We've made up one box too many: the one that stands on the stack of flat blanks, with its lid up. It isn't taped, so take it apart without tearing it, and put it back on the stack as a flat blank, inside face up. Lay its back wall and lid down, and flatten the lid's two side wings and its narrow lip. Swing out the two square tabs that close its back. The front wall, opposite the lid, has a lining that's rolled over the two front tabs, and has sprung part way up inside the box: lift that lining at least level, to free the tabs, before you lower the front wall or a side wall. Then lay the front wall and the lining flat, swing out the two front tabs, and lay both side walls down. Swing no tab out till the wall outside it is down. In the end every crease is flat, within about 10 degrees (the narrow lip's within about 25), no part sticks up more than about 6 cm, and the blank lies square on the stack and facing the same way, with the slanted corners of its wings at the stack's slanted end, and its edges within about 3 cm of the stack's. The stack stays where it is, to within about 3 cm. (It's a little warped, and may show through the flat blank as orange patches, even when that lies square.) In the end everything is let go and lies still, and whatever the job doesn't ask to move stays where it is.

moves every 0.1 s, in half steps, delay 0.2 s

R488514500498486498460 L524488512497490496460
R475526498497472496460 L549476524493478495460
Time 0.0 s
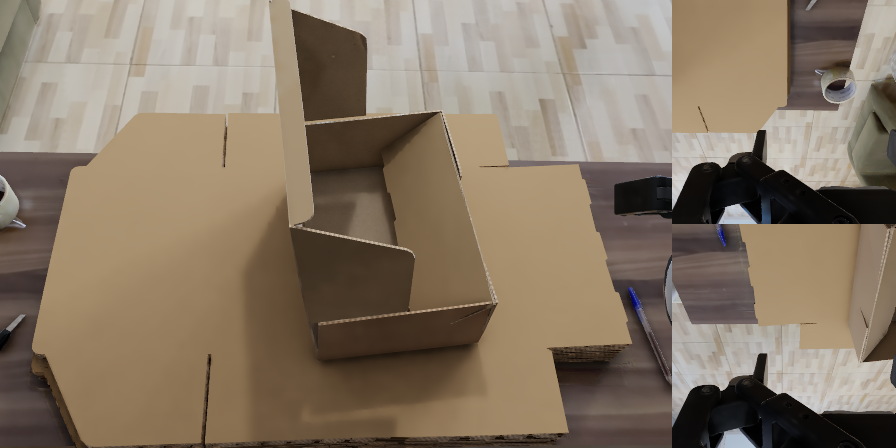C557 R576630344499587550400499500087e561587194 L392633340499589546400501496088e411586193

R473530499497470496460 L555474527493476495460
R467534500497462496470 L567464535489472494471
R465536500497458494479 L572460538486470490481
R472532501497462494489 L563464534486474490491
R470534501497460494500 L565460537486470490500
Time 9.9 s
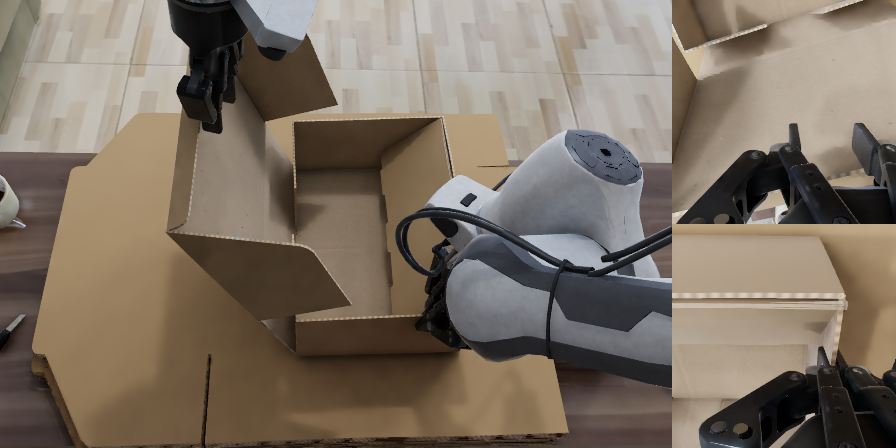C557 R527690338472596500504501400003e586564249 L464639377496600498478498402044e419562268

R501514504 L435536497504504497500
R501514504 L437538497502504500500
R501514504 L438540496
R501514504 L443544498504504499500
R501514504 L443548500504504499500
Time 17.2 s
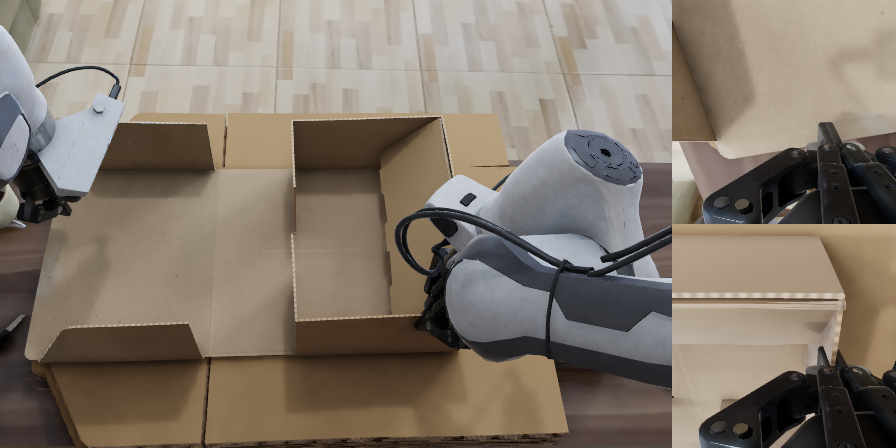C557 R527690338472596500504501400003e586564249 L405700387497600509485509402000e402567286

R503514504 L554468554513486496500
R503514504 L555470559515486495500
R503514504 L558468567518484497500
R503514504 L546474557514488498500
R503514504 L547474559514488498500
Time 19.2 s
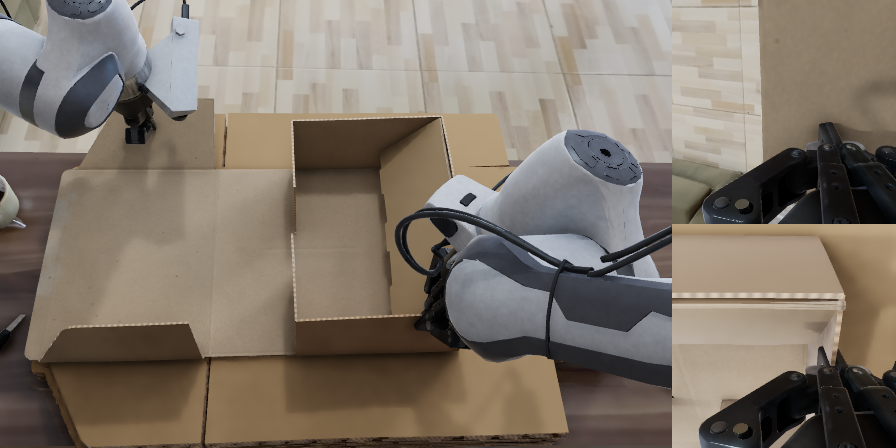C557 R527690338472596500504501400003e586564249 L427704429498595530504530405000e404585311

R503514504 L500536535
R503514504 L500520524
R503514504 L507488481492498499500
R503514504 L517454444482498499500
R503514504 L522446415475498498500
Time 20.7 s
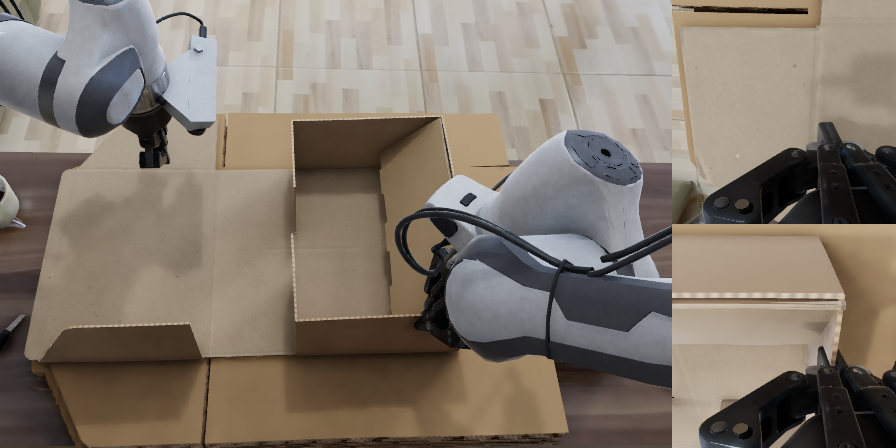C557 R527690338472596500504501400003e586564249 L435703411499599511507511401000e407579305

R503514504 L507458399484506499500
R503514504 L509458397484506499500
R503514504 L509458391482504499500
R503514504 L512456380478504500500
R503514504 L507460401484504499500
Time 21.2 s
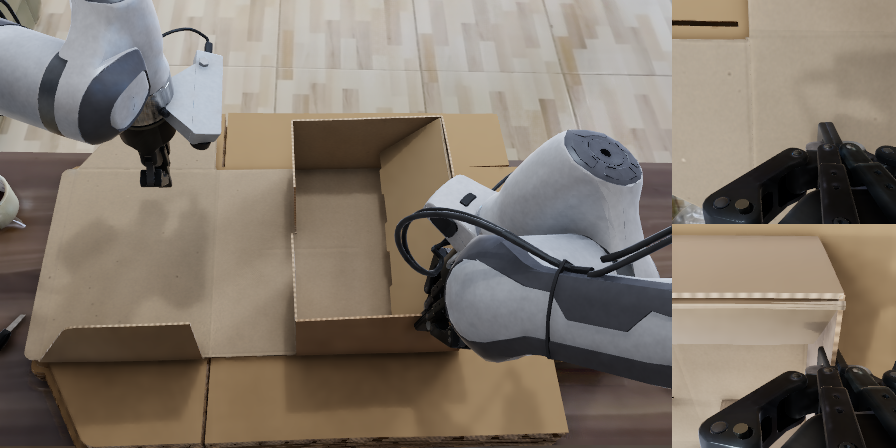C557 R527690338472596500504501400003e586564249 L438700397500600501507501400000e408574298

R503514504 L507458399484506499500
R503514504 L508458391482506499500
R503514504 L512458380479504498500
R503514504 L507462401484504499500
R503514504 L507460399484504499500
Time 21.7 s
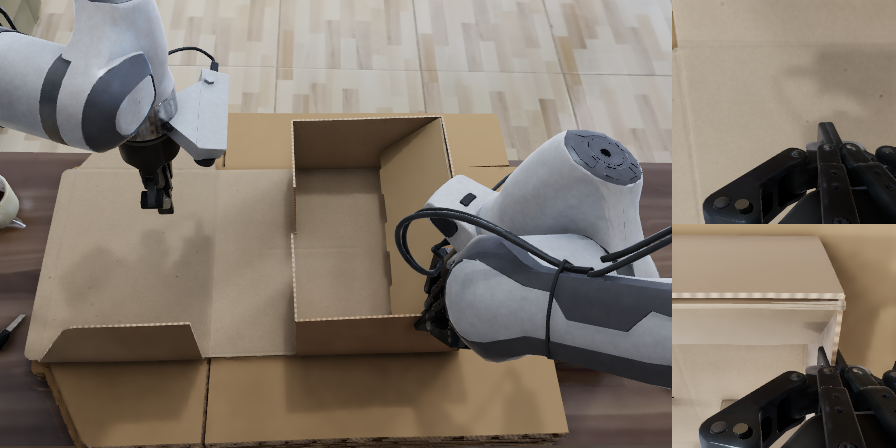C557 R527690338472596500504501400003e586564249 L441696381500599489507489401000e411569290

R503514504 L508460393484504499500
R503514504 L514460382481506497500
R503514504 L510464403486506498500
R503514504 L509466399486506498500
R503514504 L512470392483504497500
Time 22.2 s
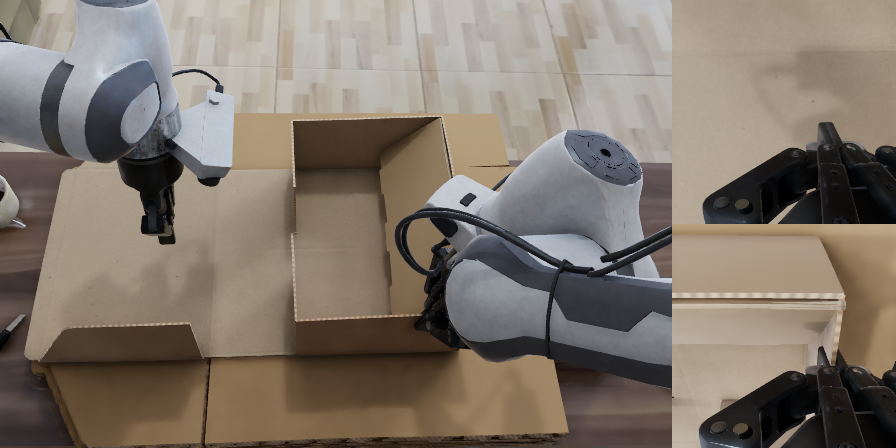C557 R527690338472596500504501400003e586564249 L444693368501598480507480402000e413566284

R503514504 L514472380479504498500
R503514504 L509474401486504498500
R503514504 L509476399486506498500
R503514504 L510476393483506497500
R503514504 L512478380481504497500
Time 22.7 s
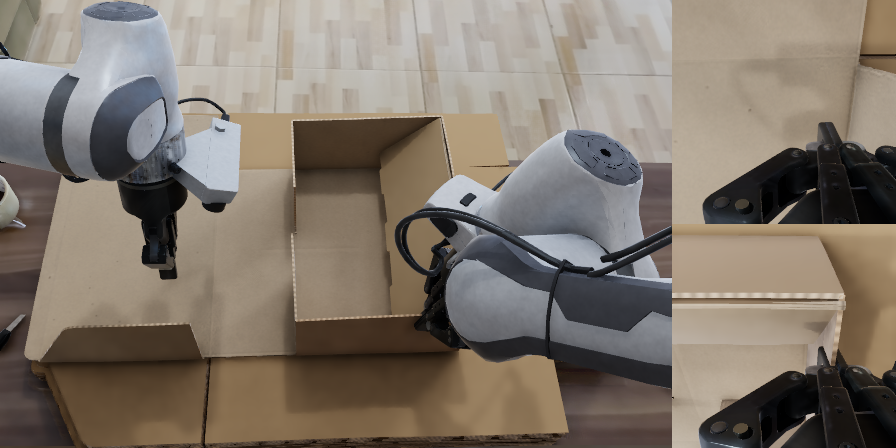C557 R527690338472596500504501400003e586564249 L447691354501596471507471405000e415563277

R503514504 L510480403485504496500
R503514504 L510490403491504497500
R503514504 L509502399497504496500
R503514504 L511510388
R503514504 L508510403
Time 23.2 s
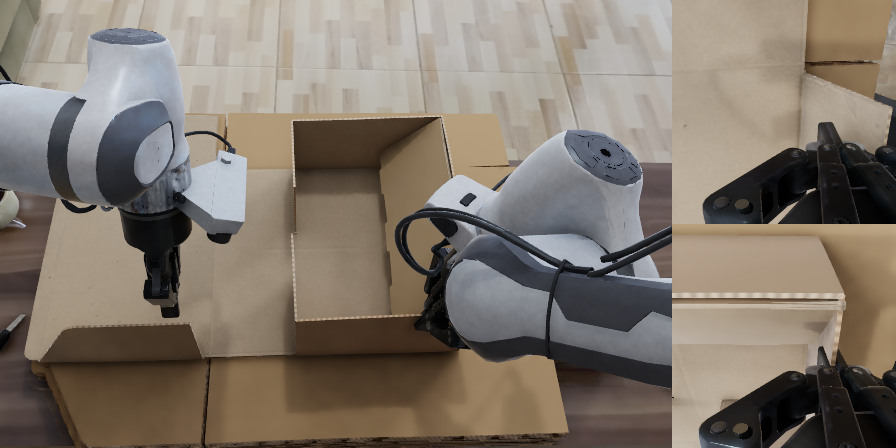C557 R527690338472596500504501400003e586564249 L449691340501593462507462408000e417562270

R503514504 L503524410
R503514504 L497540413504504497500
R503514504 L497554413
R503514504 L495548426
R503514504 L493548438
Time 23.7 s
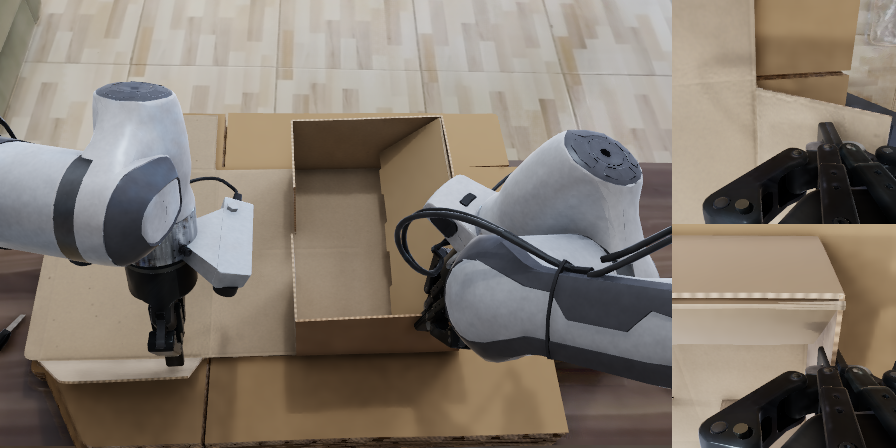C557 R527690338472596500504501400003e586564249 L452697326501592461506461408000e419561263

R503514504 L494546452
R503514504 L495544460
R503514504 L498542464
R503514504 L500538467
R503514504 L501532469
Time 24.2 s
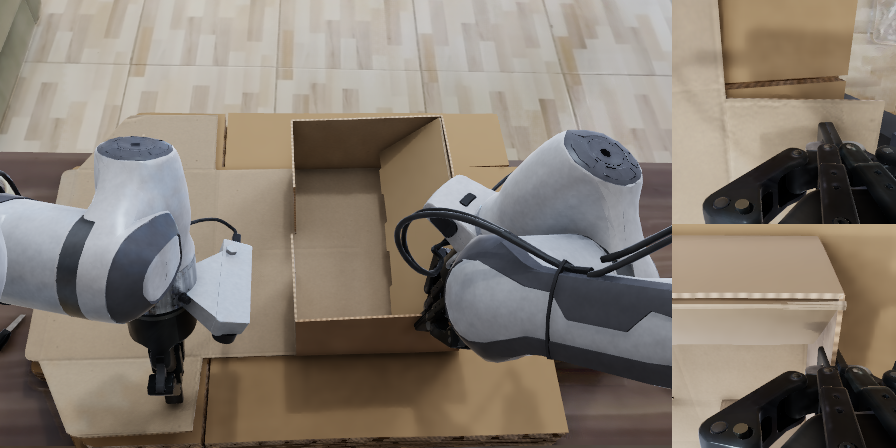C557 R527690338472596500504501400003e586564249 L451706319501593462506462408000e419561263

R503514504 L501528473
R503514504 L501524473
R503514504 L502518477
R503514504 L502518479
R503514504 L501518482
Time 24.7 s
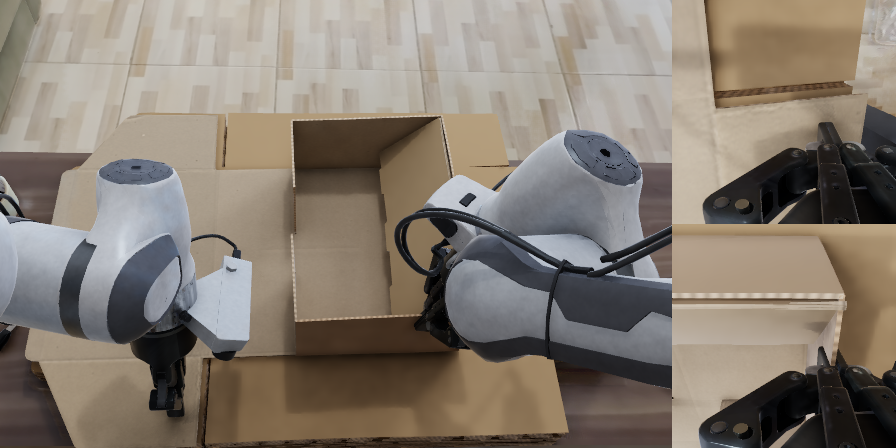C557 R527690338472596500504501400003e586564249 L451711316501593462506462408000e419562267

R503514504 L501516484
R503514504 L499514484
R503514504 L499514484
R503514504 L499514484
R503514504 L499514484
R503514504 L499514484
R503514504 L499514484
R503514504 L499514484
R503514504 L499514484
R503514504 L507494505503502495500
R503514504 L517474528505502493500
R503514504 L525454549508500490500
R503514504 L522454547507500491500
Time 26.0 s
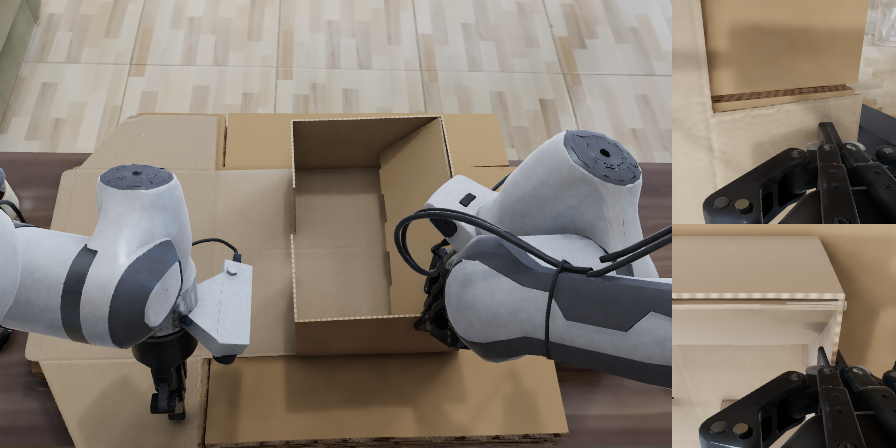C557 R527690338472596500504501400003e586564249 L451712316502593462506462408000e419562268

R503514504 L523448553506500489500
R503514504 L524446555504500489500
R503514504 L527442562504500487500
R503514504 L523450549502502489500
R503514504 L523452551502502487500
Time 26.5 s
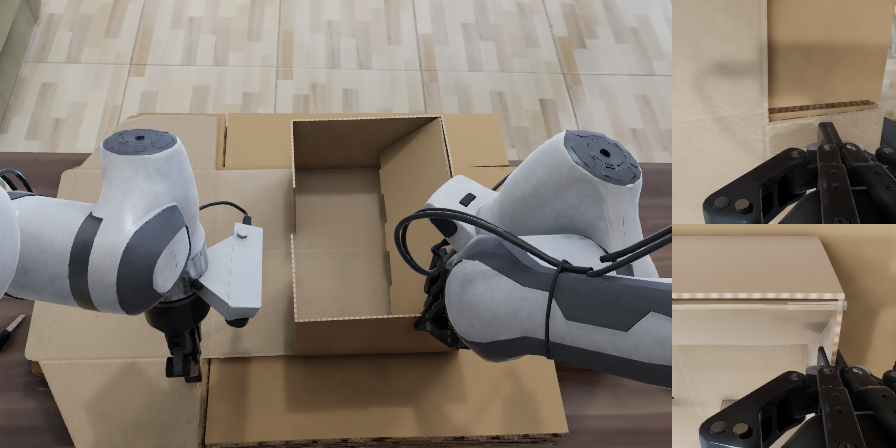C557 R527690338472596500504501400003e586564249 L456706328506595469505469405000e419562268

R503514504 L528454556500502488500
R503514504 L532452566500502486500
R503514504 L527462552498502488500
R503514504 L528462554500502488500
R503514504 L528462558500504488500
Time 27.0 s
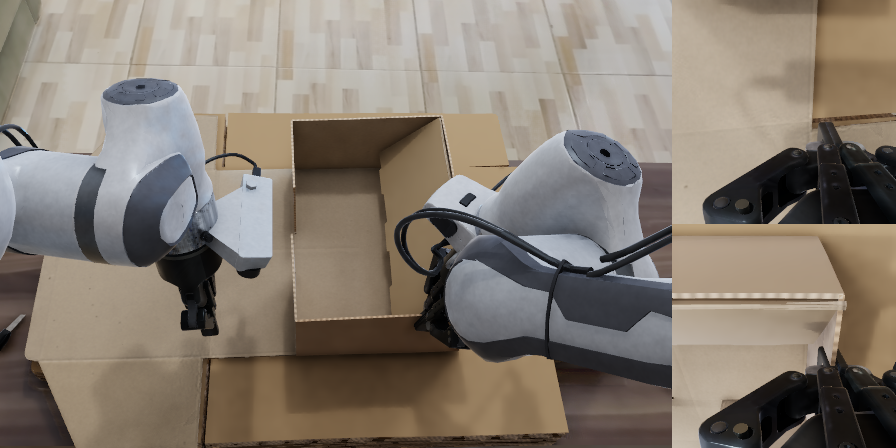C557 R527690338472596500504501400003e586564249 L461698341511596474505474404000e418562270

R503514504 L532456568500504488500
R503514504 L526462554500504488500
R503514504 L526462556500504488500
R503514504 L527460560500504488500
R503514504 L532456570500504488500
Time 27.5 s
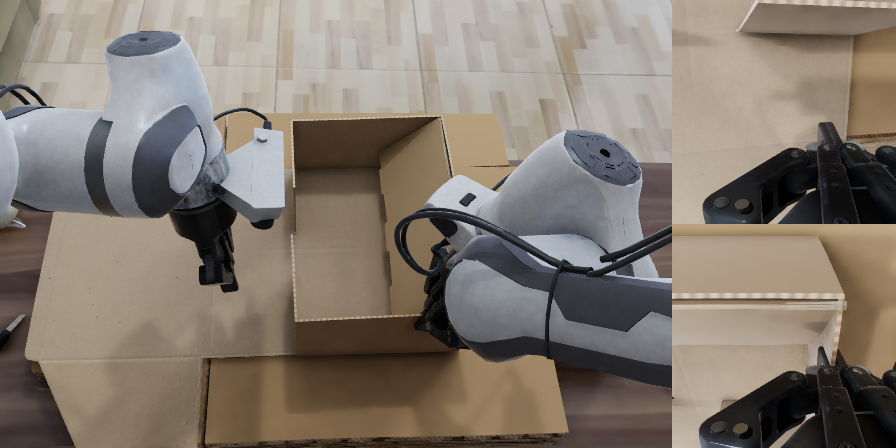C557 R527690338472596500504501400003e586564249 L467692354517596479506478403000e417563276

R503514504 L526462554500506490500
R503514504 L530462558500506490500
R503514504 L533462559500506490500
R503514504 L538456567502506489500
R503514504 L531464551501506492500
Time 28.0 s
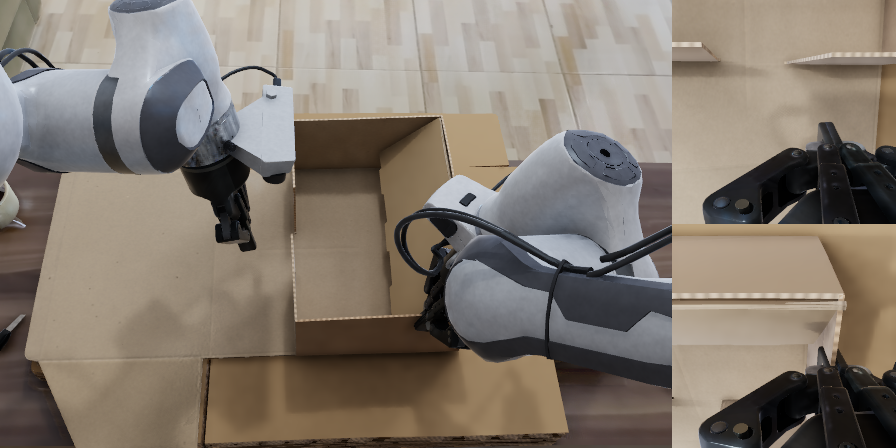C557 R527690338472596500503501400003e586564249 L473687367523596483505481402000e417565282

R503514504 L549472538501504492500
R503514504 L568478527501504492500
R503514504 L587480521503504491500
R503514504 L576482515503502493500
R503514504 L577494497505500491500
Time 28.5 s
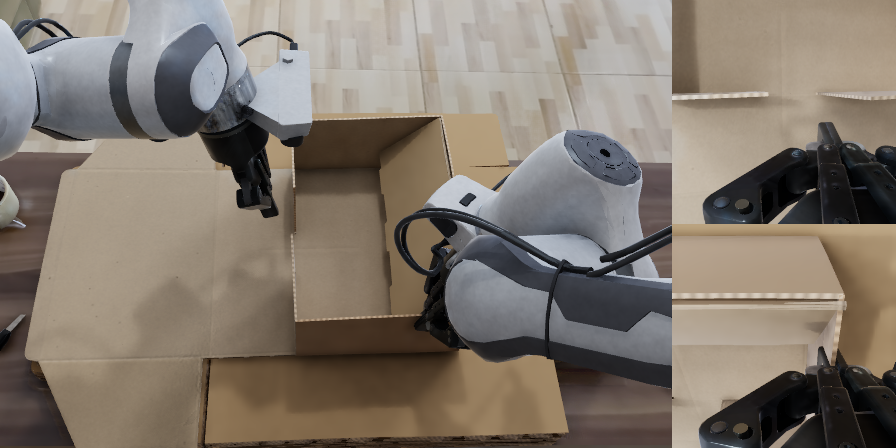C557 R527690338472596500503501400003e586564249 L482683375528595485503484401000e417568287

R503514504 L577504478507500491500
R503514504 L581508466508500488500
R503514504 L560516439508498488500
R503514504 L532524417508498488500
R503514504 L508528403508498488500
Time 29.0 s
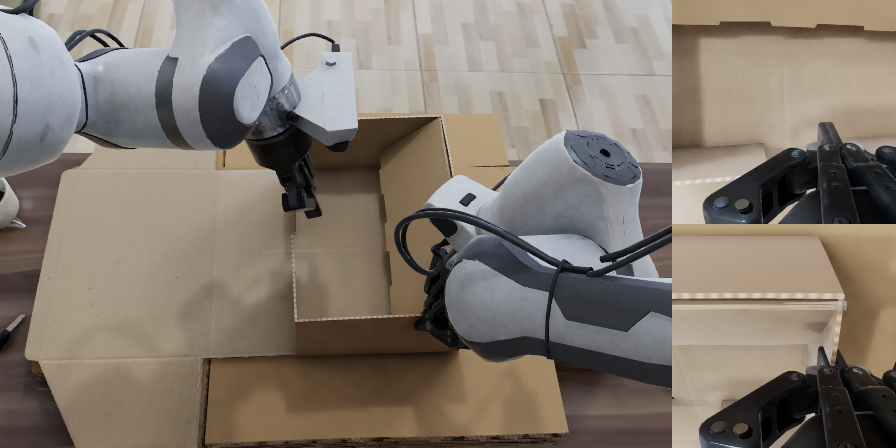C557 R527690338472596500503501400003e586564249 L495684375532594488502487401000e419569289

R503514504 L488516417509500492500
R503514504 L449500442508500497500
R503514504 L417488466
R503514504 L395480482504502499500
R503514504 L410480485
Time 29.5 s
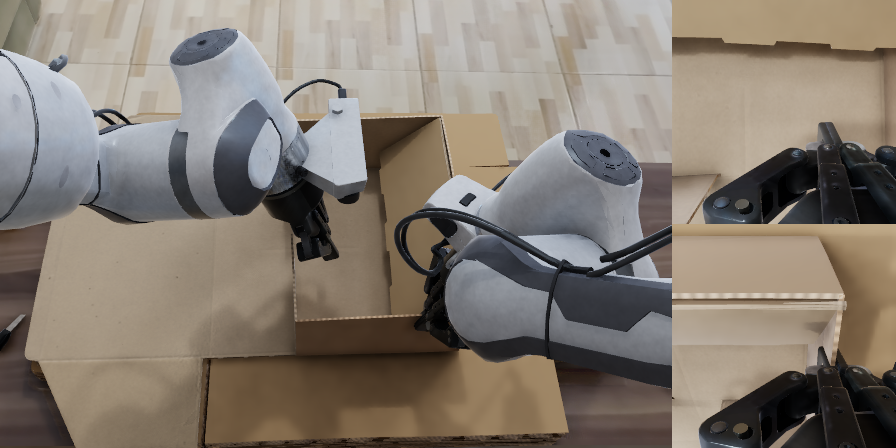C557 R527690338472596500503501400003e586564249 L497690363538592490504488401000e420567284

R503514504 L411482469500506500500
R505514503 L412484450498506500500
R505514503 L404484437496506501500
R504514501 L417484441496506501500
R504514501 L423482428498506498500
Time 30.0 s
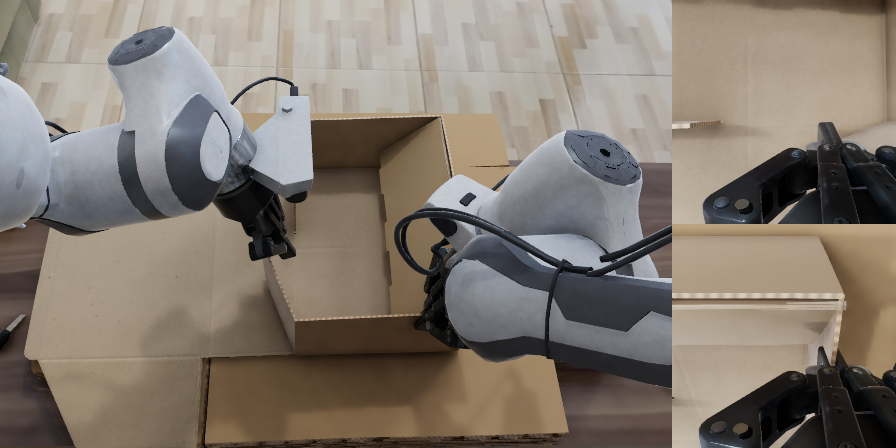C557 R527690339472596500503501400003e586564249 L482690362538592490505488401000e418564278

R504514501 L428482415498506498500
R504514501 L426484401498506498500
R504514501 L436484412
R504514501 L446484402498506498500
R504514501 L457482394
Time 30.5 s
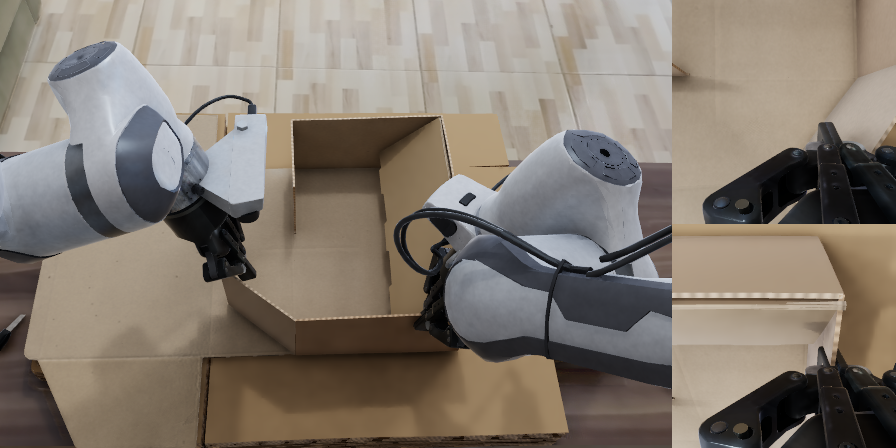C557 R527690339472596500503501400003e586564249 L470690353538592487504485401000e418562268

R504514501 L462484385498504498500
R504514501 L469484402
R505514503 L497482450
R504514501 L526484496506504497500
R506514501 L548486528507504495500
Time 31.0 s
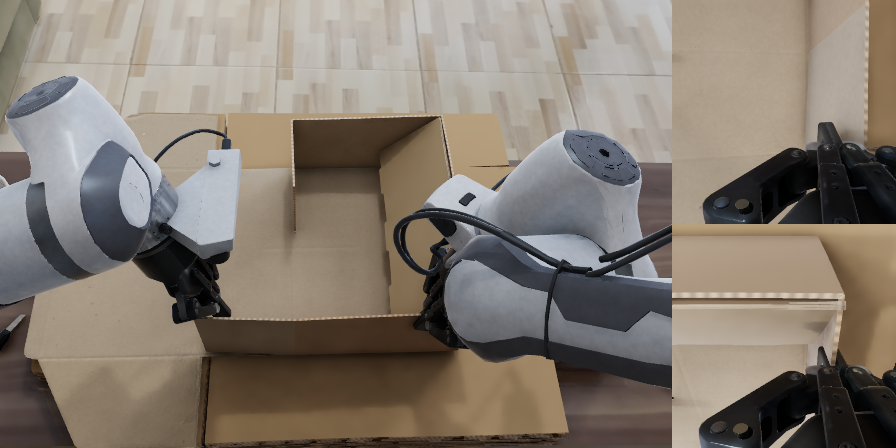C557 R526690339472596500503501400003e586564249 L465689340537592485504483402000e419560257

R507514503 L546490531505502495500
R507514503 L557496547505500495500
R507514503 L563500558505498495500
R507514503 L571500569505498495500
R507514503 L558500555
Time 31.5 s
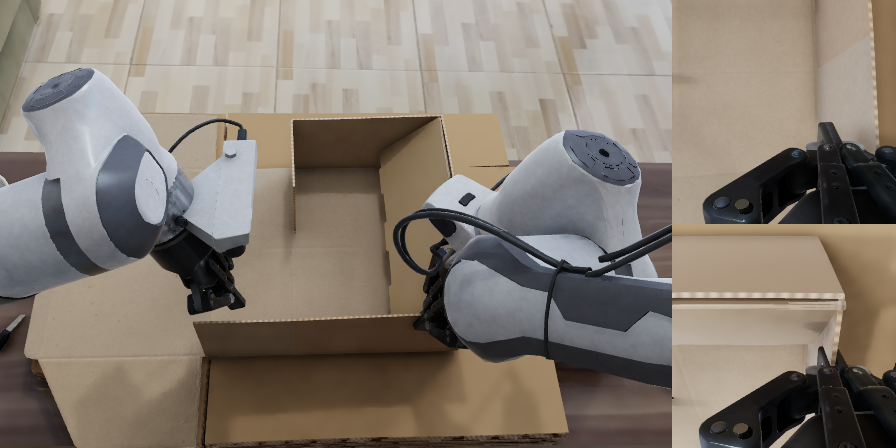C557 R526690339472596500503501400003e586564249 L471688345538592488502486401000e419561258

R507514503 L559502559504500497500
R507514503 L562500564506500497500
R507514503 L569500571506500499500
R507514503 L558498555
R507514503 L561498558504500497500
